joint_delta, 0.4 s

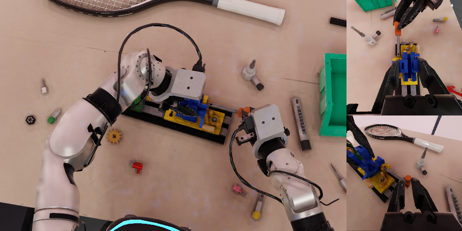R joints -30 -52 25 -7 53 32 4, 364 -116 72, 74 48 -48, 55 -83 2, 13. L joints -83 30 -68 48 -36 11 -69, 350 -9 93, -5 -70 -71, -100 7 0, 33. Camera 81 -19 936, 27 6 -96, 22 -98 0

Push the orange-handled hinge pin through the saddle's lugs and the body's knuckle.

R506507499498501495493487 L500500500500500500500467
